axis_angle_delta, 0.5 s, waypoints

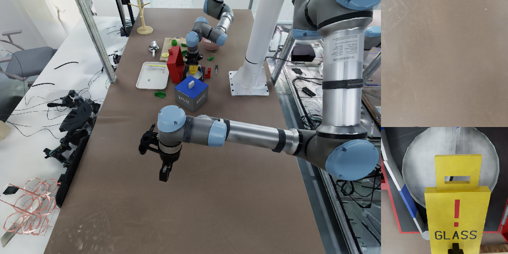R 390 -157 77, -5 -48 -87, 100 -10 0, 9. L 475 804 275, 11 5 -99, -21 -97 -7, 87. Camera 377 1125 1005, 2 -58 -81, -100 -3 0

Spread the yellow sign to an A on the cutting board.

right position: -1.0 0.0 1.1; rotation: -0.62 0.03 0.78 0.2; gripper: 0.0
left gripper: 8.7
